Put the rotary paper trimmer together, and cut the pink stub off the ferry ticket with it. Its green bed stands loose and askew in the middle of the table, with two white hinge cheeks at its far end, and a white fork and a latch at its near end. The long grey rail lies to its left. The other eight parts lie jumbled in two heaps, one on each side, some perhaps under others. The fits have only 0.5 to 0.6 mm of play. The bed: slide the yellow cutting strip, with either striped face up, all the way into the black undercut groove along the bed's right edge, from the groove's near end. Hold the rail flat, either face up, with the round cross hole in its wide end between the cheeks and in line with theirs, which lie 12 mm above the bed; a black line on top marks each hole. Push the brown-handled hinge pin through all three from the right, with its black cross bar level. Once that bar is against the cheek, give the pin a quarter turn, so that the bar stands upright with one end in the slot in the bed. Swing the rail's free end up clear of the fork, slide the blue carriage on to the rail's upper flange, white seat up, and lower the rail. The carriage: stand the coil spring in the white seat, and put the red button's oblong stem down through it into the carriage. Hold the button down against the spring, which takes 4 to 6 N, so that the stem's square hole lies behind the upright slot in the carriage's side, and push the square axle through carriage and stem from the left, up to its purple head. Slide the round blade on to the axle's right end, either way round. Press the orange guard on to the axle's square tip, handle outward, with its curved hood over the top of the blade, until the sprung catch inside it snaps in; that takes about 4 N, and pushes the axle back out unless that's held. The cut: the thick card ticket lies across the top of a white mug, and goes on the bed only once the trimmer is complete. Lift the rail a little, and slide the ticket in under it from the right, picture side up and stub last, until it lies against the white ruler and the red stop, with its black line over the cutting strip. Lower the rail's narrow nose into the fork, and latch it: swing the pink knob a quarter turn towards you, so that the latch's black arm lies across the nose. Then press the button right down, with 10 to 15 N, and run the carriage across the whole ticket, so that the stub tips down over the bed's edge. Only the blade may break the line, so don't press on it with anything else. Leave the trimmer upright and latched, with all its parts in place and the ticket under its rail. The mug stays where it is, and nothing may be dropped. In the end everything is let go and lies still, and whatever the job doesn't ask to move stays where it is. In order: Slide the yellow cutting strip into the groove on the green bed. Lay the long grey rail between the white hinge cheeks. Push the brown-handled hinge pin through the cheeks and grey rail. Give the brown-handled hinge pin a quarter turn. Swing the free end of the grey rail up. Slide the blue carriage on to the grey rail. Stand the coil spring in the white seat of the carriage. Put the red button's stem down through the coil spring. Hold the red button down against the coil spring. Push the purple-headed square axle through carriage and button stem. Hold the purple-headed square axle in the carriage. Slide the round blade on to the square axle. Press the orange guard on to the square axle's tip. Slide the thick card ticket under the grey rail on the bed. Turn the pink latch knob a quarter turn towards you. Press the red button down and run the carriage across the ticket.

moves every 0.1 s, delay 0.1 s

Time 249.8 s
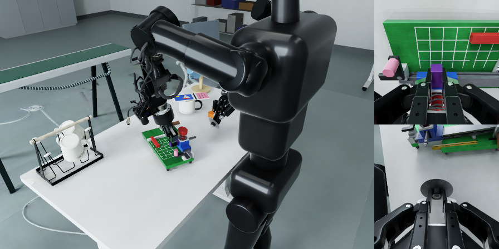C531 R530653510454571447446525580020e583552556 L488657476522596516454496588016e479541435

R485500477485509508490
R486501476485509507490
R486501476485509507490
R492500486492505505490
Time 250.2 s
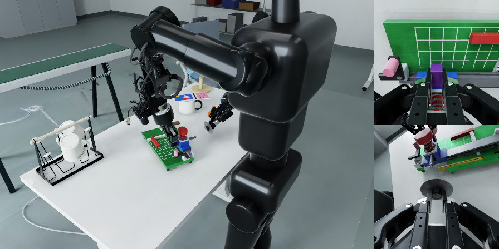C531 R524653500438552441454537581020e584564556 L488657476522596516454496588016e479541435

R493500488493504504490
R489499487491506505490
R492501485491505505490
R496501492495503503490e506516496
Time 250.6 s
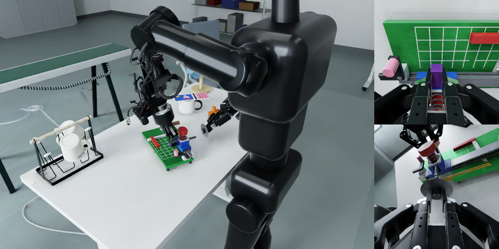C531 R520653494431540440457544579020e585573553 L488657476522596516454496588016e479541435

R495503495e504511497
R494505498499501501490
R494505497
R495505497499501501490
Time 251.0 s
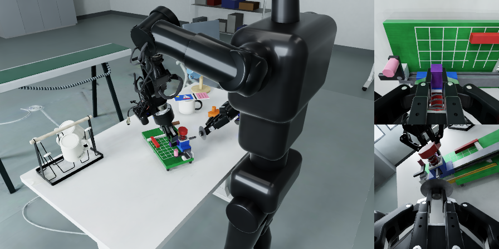C531 R518654492429536440458546578020e586579552 L488657476522596516454496588016e479541435

R495504497
R495504497499501501490
R495504498
R497502499
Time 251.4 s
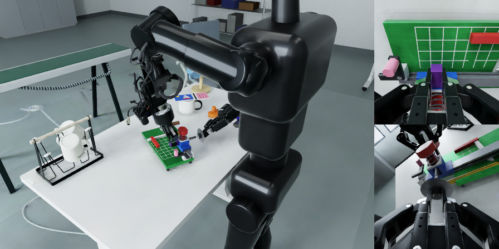C531 R516656490428535441458547578020e585581550 L488657476522596516454496588016e479541435

hold
hold
hold
R497499500499500501509
R496498500
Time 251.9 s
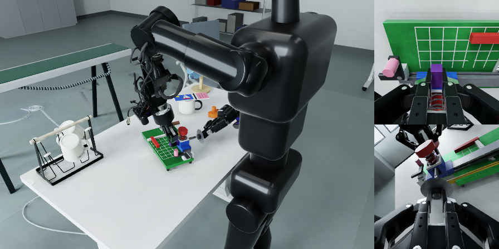C531 R516656490427534440458547578020e584582549 L488657476522596516454496588016e479541435

R496499499
R496500498
R495500498
R495500498
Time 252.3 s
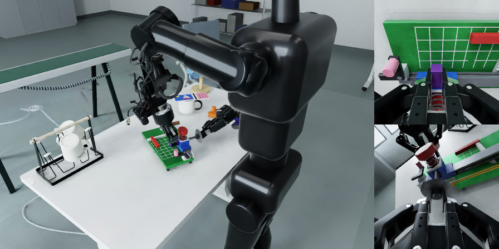C531 R514656489427533440458547577020e584583549 L488657476522596516454496588016e479541435

R496500498
R496500499
R495501499
R495500498
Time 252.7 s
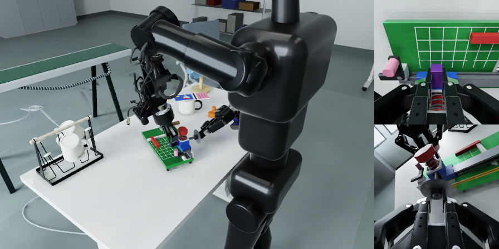C531 R513656489427533440458547578020e583583548 L488657476522596516454496588016e479541435

R496500498
R496500498
R495500498
R495500499
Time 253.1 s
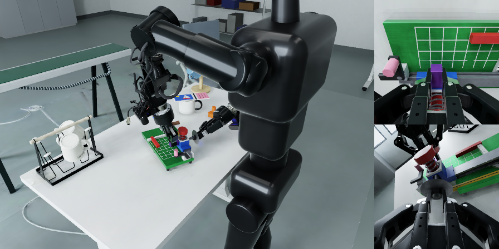C531 R511656488427533440458547578020e581583548 L488657476522596516454496588016e479541435

R494500498
R494500497
R496500498
R496500499
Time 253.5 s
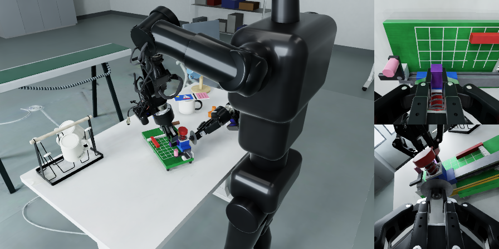C531 R509656487427533440458547578020e580584547 L488657476522596516454496588016e479541435

R494500498
R494500498
R495500498
R495500498
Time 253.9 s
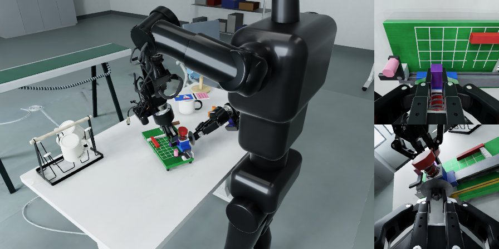C531 R507656486427533440458547577020e579584546 L488657476522596516454496588016e479541435

R495500498
R495500499
R496500499
R495500499
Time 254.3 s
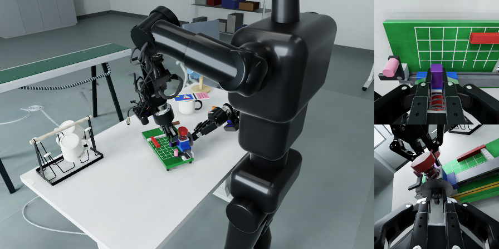C531 R505656485427533440458547577020e578584546 L488657476522596516454496588016e479541435

R496500499
R497499500
R500500500
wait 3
R499500500500500500514
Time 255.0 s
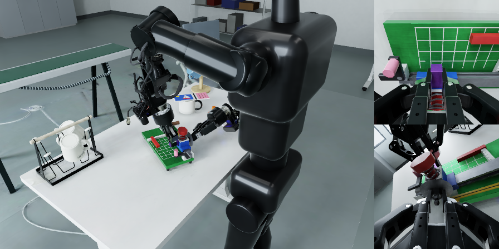C531 R505656484427533440458547578020e578585545 L487657476522596516454496588016e479541435

R500500500500500500510
R500500500500500500505
hold
hold
